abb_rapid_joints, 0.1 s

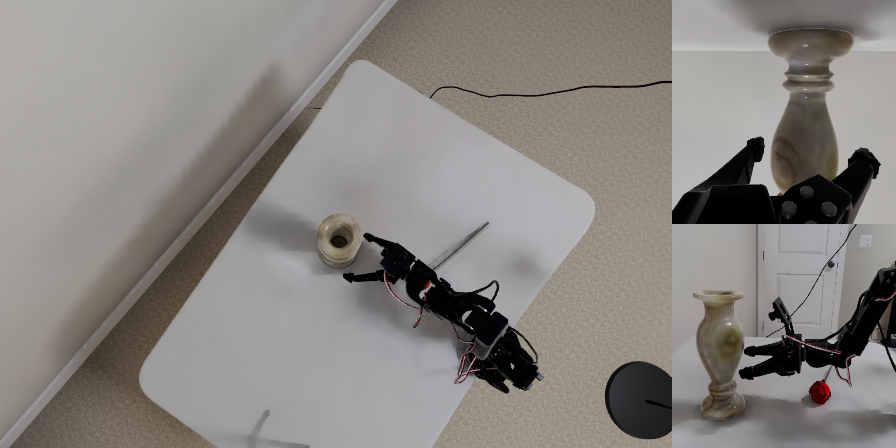R joints -3 17 51 -64 93, 301 26 91, 99 5 -10, -5 100 -1, 68. Camera 261 136 975, 12 -12 -99, -74 -68 0
MoveAbsJ [-2.7,16.8,50.5,-64.0,92.5], vmax, fine, tool0;
g_MoveTo 68.2;

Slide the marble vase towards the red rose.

MoveAbsJ [-2.9,25.5,39.9,-63.5,92.6], vmax, fine, tool0;
g_MoveTo 69.1;
